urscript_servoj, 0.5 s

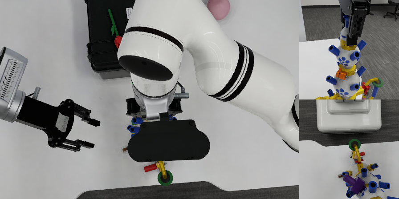R joints 93 107 -103 -62 65 114 249, 313 13 335, 2 -1 -100, 0 100 -1, 30. L joints -49 -78 131 36 -136 -95 113, 295 138 276, -26 -80 -54, -96 26 9, 40. Camera 160 27 977, 27 -1 -96, -5 -100 0
servoj([1.6304, 1.8594, -1.7991, -1.0890, 1.1370, 1.9889, 4.3517]) # right
rq_move(131) # right
servoj([-0.8620, -1.3650, 2.2933, 0.6216, -2.3773, -1.6541, 1.9668]) # left
rq_move(89) # left

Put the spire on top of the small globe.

servoj([1.6243, 1.8432, -1.8234, -1.1042, 1.1657, 1.9742, 4.4311]) # right
rq_move(255) # right
rq_move(85) # left
